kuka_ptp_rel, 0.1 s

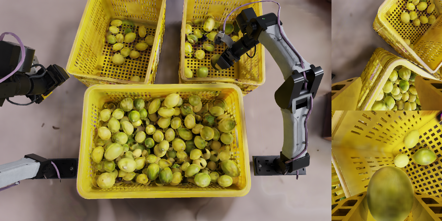R joints 17 145 134 -81 -35 -35, 428 -233 261, -20 55 -81, 73 -47 -49, 50. L joints -21 80 85 -74 0 -56, 279 361 423, 34 -13 -93, 53 -79 30, 69. Camera 43 10 1070, 22 -1 -98, -1 -100 1

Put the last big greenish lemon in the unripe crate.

R: PTP_REL {A1 0.14, A2 0.68, A3 0.34, A4 -0.23, A5 0.31, A6 0.26}
R: GRIP(43.9)
L: GRIP(69.1)
